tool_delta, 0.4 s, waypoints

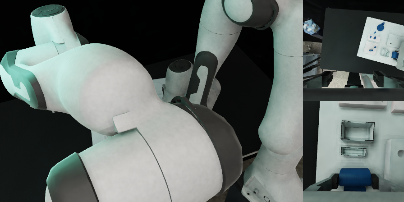R 90 924 771, 0 100 1, -27 -1 96, 57. L -220 630 598, -2 100 1, 89 1 46, 78. Camera 961, 0 72 69, 100 0 0

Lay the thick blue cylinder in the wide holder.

R524501454500500501459
